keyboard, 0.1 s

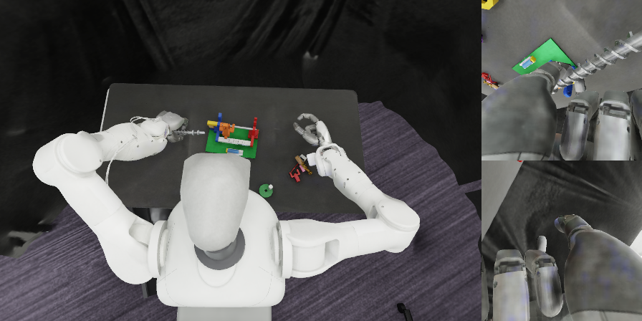R 241 1059 490, -85 22 48, -53 -32 -79, 28, tips -39 -80 196, -36 -115 195, -17 -77 100, 3 -78 93, 23 -84 83. L -219 1090 455, 8 100 2, 9 -2 100, 13, tips -41 84 194, -40 106 195, -20 75 101, 1 77 96, 18 80 85. Camera 1240, 1 95 30, 100 -1 0

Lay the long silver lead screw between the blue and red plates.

R> z2 L> d6 r1 w2 x13
